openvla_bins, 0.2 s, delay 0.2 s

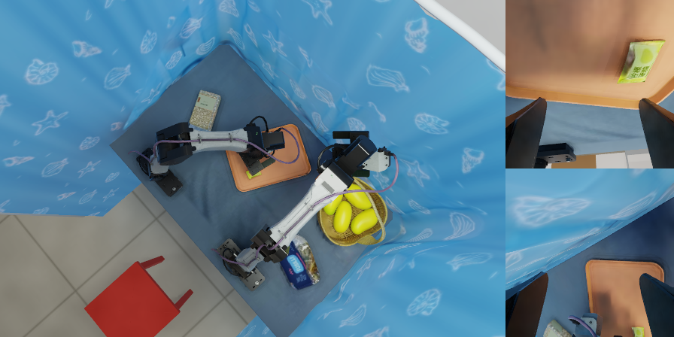R 284 -67 1100, 45 -37 81, 14 93 35, 86. L -25 -29 1319, 2 18 98, 52 84 -16, 86. Camera 1356, 0 -15 -99

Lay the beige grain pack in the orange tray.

128 128 128 128 128 128 255 114 108 128 126 132 113 254
